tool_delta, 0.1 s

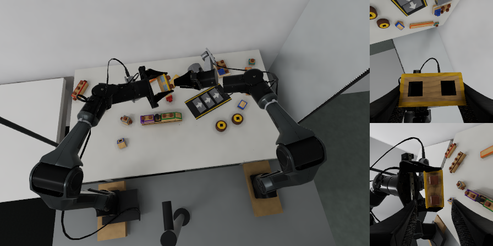R -25 604 386, -94 33 4, 32 87 38, 49. L -77 616 395, 83 34 44, -33 -34 88, 63. Camera 908, -2 93 37, 100 2 0

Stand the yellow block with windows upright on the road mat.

R500500500500500500501 L496493504506494494459
